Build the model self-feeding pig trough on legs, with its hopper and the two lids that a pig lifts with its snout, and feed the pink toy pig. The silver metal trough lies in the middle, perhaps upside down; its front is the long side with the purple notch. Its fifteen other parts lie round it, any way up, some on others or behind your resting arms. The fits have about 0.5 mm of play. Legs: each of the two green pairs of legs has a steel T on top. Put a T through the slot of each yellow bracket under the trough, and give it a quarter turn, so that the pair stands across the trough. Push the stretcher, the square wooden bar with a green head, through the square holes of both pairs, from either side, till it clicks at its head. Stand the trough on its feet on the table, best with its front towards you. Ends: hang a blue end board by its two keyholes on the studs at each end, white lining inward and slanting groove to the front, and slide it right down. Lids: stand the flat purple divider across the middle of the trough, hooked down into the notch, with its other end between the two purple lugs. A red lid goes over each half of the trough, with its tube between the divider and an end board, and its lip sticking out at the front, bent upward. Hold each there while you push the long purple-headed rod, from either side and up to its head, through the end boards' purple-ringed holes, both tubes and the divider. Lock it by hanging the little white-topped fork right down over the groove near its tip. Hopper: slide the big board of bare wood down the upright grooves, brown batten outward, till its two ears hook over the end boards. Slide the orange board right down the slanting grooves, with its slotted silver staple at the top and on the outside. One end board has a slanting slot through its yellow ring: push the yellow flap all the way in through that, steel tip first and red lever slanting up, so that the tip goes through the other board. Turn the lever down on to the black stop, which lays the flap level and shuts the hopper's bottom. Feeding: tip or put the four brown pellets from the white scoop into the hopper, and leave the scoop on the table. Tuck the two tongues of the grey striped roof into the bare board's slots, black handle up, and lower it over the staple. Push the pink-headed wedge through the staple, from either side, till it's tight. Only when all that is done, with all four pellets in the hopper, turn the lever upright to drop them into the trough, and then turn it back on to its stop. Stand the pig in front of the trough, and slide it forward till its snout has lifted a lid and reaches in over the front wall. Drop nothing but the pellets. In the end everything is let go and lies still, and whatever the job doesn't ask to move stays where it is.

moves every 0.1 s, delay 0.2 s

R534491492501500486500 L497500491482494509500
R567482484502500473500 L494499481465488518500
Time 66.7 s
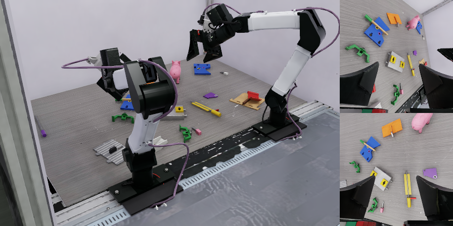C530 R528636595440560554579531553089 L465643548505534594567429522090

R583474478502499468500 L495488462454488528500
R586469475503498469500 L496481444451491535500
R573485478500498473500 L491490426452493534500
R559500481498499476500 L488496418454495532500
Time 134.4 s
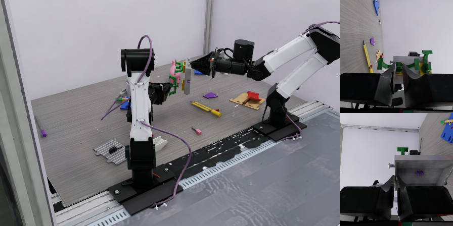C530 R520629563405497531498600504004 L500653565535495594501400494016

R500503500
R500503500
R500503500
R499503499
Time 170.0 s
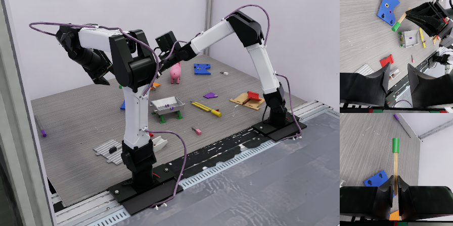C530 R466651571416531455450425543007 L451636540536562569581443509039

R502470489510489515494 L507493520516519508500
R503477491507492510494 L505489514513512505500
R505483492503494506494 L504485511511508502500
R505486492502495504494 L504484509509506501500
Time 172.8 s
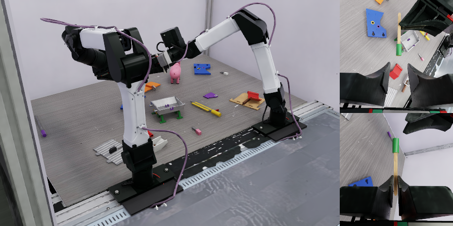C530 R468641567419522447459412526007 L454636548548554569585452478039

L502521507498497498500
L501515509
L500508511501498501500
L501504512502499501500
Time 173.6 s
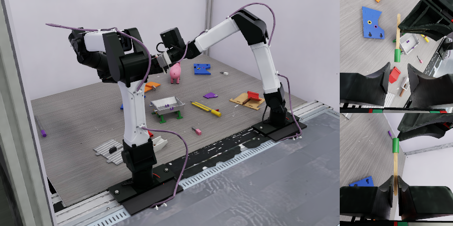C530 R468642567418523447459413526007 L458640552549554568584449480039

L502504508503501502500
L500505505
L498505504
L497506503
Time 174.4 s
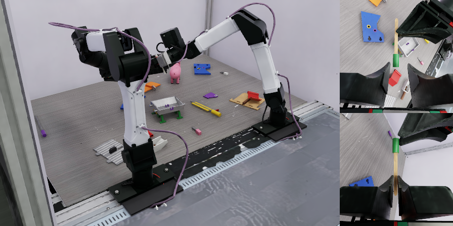C530 R468642567418523447459413526007 L459640554550553569584451477039

L499502500
hold
hold
hold
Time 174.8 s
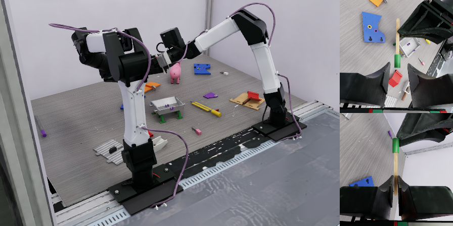C530 R468642567418523447459413526007 L459641555549552569584452477039

hold
hold
L500499500500500500461
L500499500500500500461
L500499500500500500474
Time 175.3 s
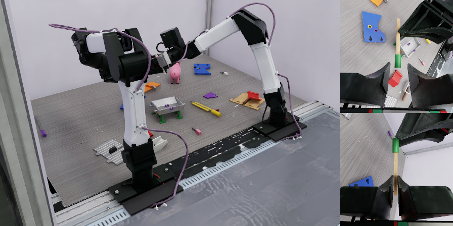C530 R468642567418523447459413526007 L459641555549553569584452477027

L500499500500500500488
L500499500500500500488
L500499500500500500488
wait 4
R500499500500500501532 L489518489503515508490
R500499500500500500532 L477537479506531516490
R505502505500501499528 L476551474509540518490
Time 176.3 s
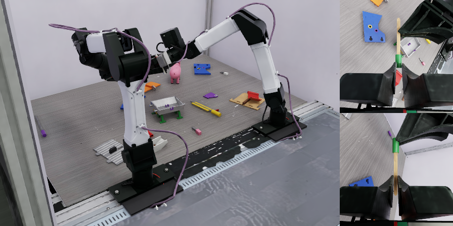C530 R468642567418523447459413526010 L458641555549553569585453475013

R510507510498501496500 L478555472512543515490
R516507511498501495500 L492546475518544511490
R522506510497500495500 L498535482524543508490
R531502511496500493500 L502527490528538506490
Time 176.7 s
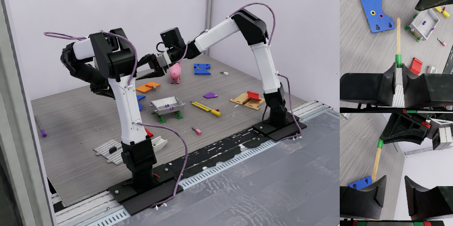C530 R468642569418522448459413526038 L449661549561560551578468446013

R538495511495499492500 L503523495529532504490
R532494511484507482496 L515522498526527500490
R523497511472515472500 L525524499522524497490
R520509502463520464492 L527524503519519498490
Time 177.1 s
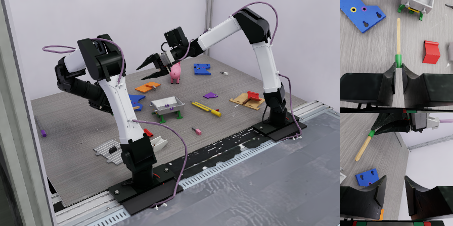C530 R474643575417526451455417532037 L449672546573555540555487418013

R520516500459523459495 L526524505516514499490
R525524495457525456492 L528513506510509498490
R529527492456526455495 L526503508506504497490
R531528490456528454492 L520498506502501496490
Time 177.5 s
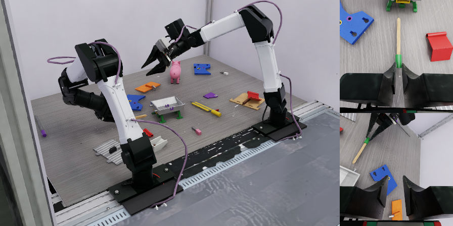C530 R477643578417535456444448565029 L455681547578552535541500409013

R532529489457529454495 L514494503501499495490
R533529487458530453491 L508491502501498495490
R534526486459531454494 L507490500501498495490
R534523485460532454492 L507490499501498495490
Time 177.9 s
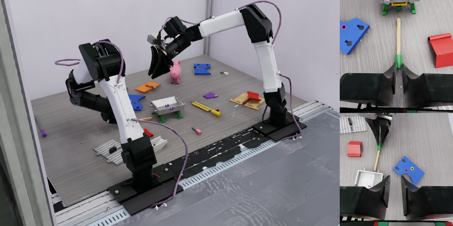C530 R483648576422549461454498589020 L458683548579552534538502408013

R534521484462533454495 L507490499500498495490
R533519483464534454493 L507491499500499495490
R533518483465535453500 L505491500500499497490
R533516484467536453500 L504492499
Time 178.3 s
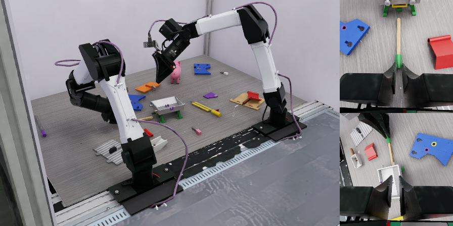C530 R489653574433563462489542590010 L459682548579550535539501408013

R532514484469536453500 L503494498
R530513485472535455493 L502497498
R528512485475534456493 L502500497
R526511487478532459500 L501502498
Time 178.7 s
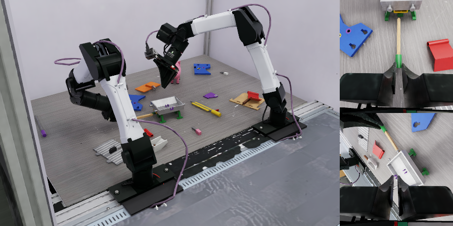C530 R495657571447576462537561570002 L459680549580548536540502408013

R524510488481530462500 L501503499
R523509490484527464500 L500503499
R522508491485526466500 L500503500
R521509491486524467500 L500503500
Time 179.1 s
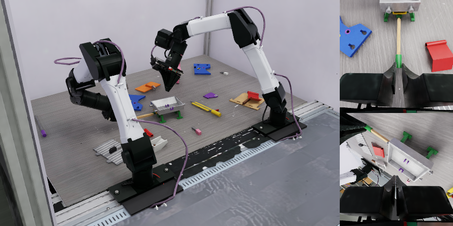C530 R499661569462583460573554543000 L460680548580548536540501408013

R523510489487523466500 L500503500
R520509489488519471500 L500503499
R517507491490517476500 L499503499
R515503493493511483500 L499503499
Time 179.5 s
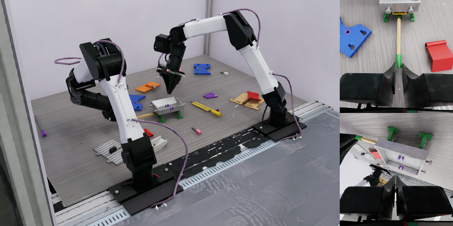C530 R501664568474587458591537520000 L460680548580548535540501408013

R513500494495507488500 L499502500
R513500493496503490500 L499502500
R513500494497501492500 L499502500
R513500494497500492500 L499502500
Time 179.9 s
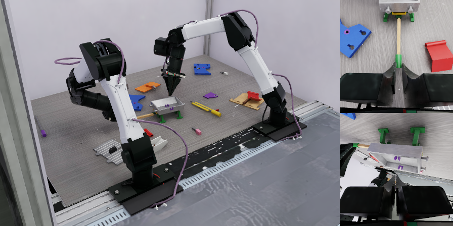C530 R501665567477587457595530510000 L460680548580548535540501408013

R513500495497500493500 L499502500
R512500495497500493500 L499502500
R509500496498500495500 L499502500
R506500497499500497500 L499502500
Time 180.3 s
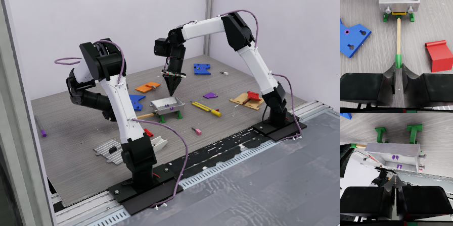C530 R503665567480587456596527509000 L460680548580548535540501408013

R503500499
hold
hold
hold
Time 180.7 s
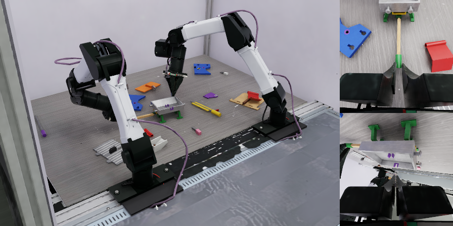C530 R505665566483587455597524509000 L460680548580548535540501408013

hold
hold
hold
hold
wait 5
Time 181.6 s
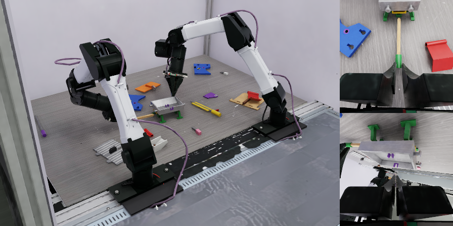C530 R505665566483587455597523509000 L460680548580548535540501408013

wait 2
R496506499500499502500 L504499502501498500490
R493513497500498502500 L508498504501496500490
R494517497500498502500 L509497504500497500490
R495519498 L509490506
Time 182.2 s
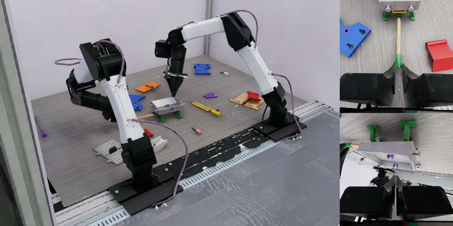C530 R505666566482587455597524509000 L461682547580549535541498409013

R497522497500498500500 L504486509504500502490
R498523498 L502486506504500501490
R502527503503498497500 L501487505504500501490
R506531508506497494500 L500487505504500501490
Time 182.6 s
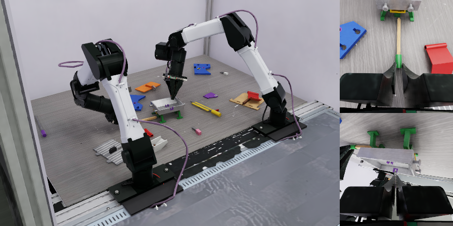C530 R504669566481588456596525509000 L463683548580549535542496409013

R507533511508497493500 L500487505504500501490
R508533513509497493500 L500487505504500501490
R509533512509496493500 L500487505504500501490
R510534513509496492500 L500489504504500501490
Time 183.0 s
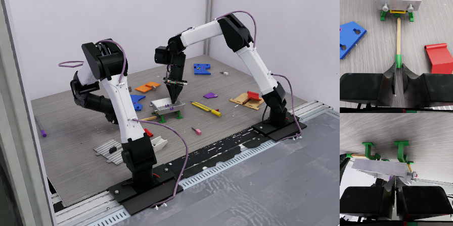C530 R505675568485590460597521510000 L463682548580549535542497409013

R513540515511496490500 L501493503
R516545518512495489500 L501497502
R517545518512495488500
R519550518513495487500
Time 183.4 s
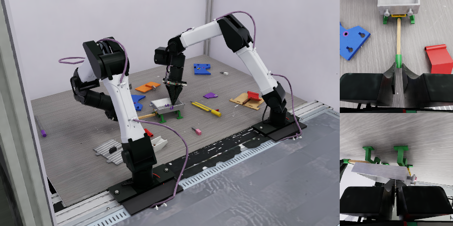C530 R505676569484591461597522511000 L463680549579549536542501409013

R520554519514494485500
R521557520515494485500
R521558521516494485500
R522560521516494484500
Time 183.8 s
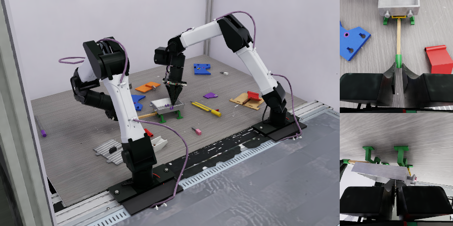C530 R505676569484591461597522511000 L463679549579549537542501409013

R524563522516494483500
R525566523517494482500
R524566523517494482500
R524565523517494483500
R524565523517494483500
R525565523517494482500
R525565523517494482500
R524565523517494483500
R524565523517494483500
R524565523517494482500
R525565523517494482500
R525565523517494482500
R525565523517494482500
R524565523517494483500
R524565523517494483500
R500500500500500500500 L500500500
hold
R500501501
R500502501
R500502501
R500502501 L501501501
R500502501 L502503501498500500490
R500502501 L502503501
R500502501 L501503501
R500502501
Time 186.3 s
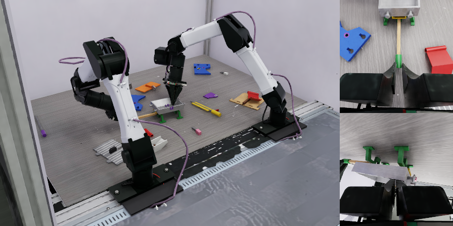C530 R504676569484591461597522511000 L463680549580548536542500409013

R500502501
R500502501 L498500501
R500502501 L498500501
R500502501
hold
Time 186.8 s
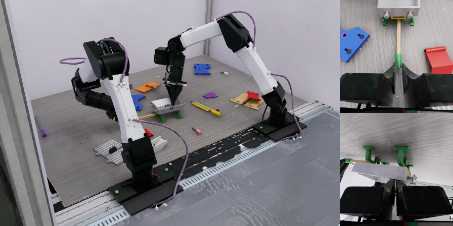C530 R504676569484591461597522511000 L464680549580548536542499409013

hold
R500502501
hold
hold
hold
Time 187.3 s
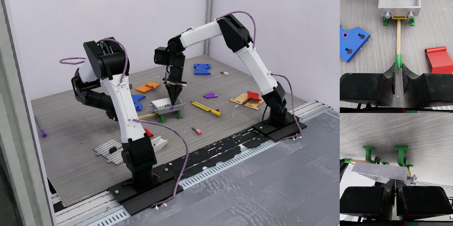C530 R504676569484591461597522511000 L463680549580548536542499409013

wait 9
L502499500
L503499501
L503499501
L503499501
L503499500
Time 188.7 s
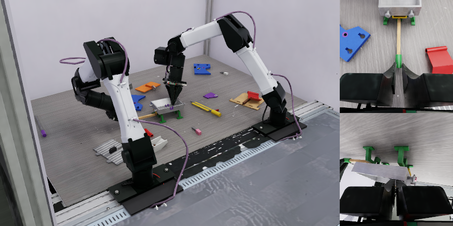C530 R504676569484591461597522511000 L463680550579549536542499409013

L502498499
L502498499
L502498499
L502498499
L502498499
L503499501
L504499503
L506498504
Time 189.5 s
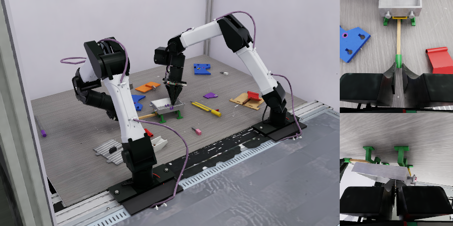C530 R504676569484591461597522511000 L464680550579549536542499409013

L508498503
L509496503502499498490
L512494504503500497490
L514493505504501496490
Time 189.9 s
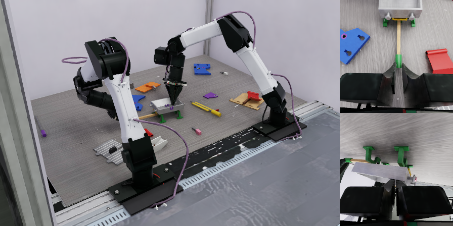C530 R504676569484591461597522512000 L465680550579549536542497409013

L515493506504501495490
L516492506504501494490
L516490505504500493490
L516489504503500492490
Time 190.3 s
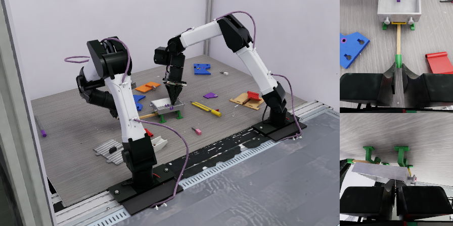C530 R504676569484591462597522512000 L467680552580549535541499409013

L517488504503500491490
L517487504504500491490
L517486505504499491490
L516489506503499493490
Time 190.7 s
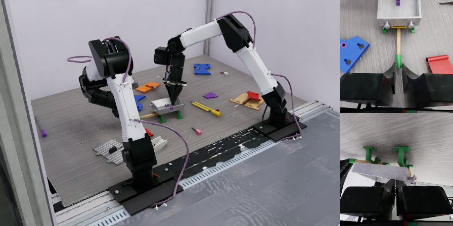C530 R504676569484591462597522512000 L469680552581548534540499408013

L515492508503498496490
L515493508502498498490
L514493509502498499490
L512495509502498500490
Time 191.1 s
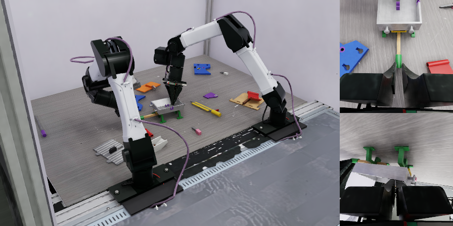C530 R504676569484591462597522512000 L473680554581547535540499408013

L511496508501498500490
L509497508501497501490
L507499508501497502490
L504499506501498503490
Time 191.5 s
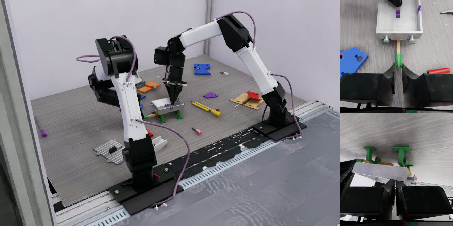C530 R504676569484591462597522512000 L477680556581547535541498409013

L504499505501499502490
L504499503
L506499502
L505499501
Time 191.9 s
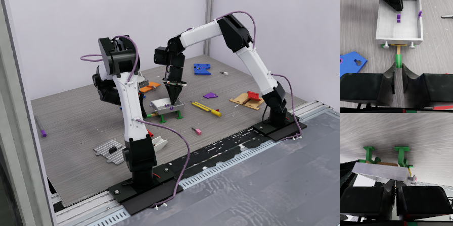C530 R504676569484591462597522512000 L479680557580548535542497409013

L504499501
hold
hold
hold
